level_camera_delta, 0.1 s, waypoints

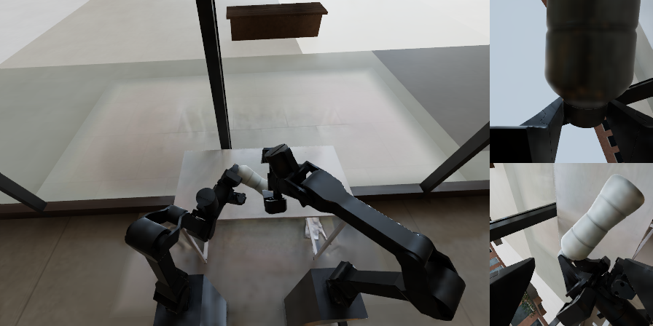R 44 554 388, -36 68 64, 3 69 -72, 86. L -58 624 475, 40 -7 91, -36 90 22, 34. Camera 845, -2 78 63, 100 3 0

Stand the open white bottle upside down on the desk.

R490504500498504503500 L485499501497498491490
